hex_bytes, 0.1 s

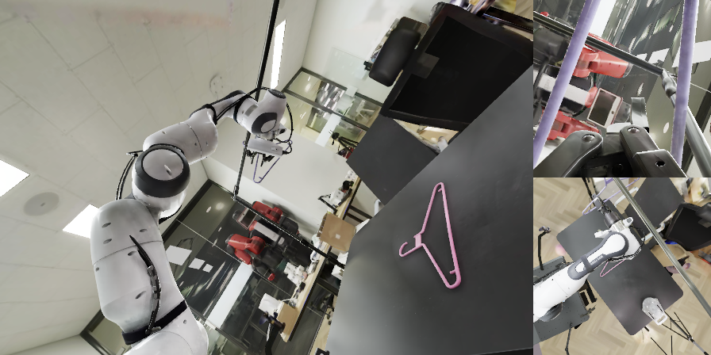R 330 -253 893, -41 -2 91, -35 -92 -18, 38. Camera 378, 30 -19 93, 52 85 0

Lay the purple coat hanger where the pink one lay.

8008008007FA8067FBFFA
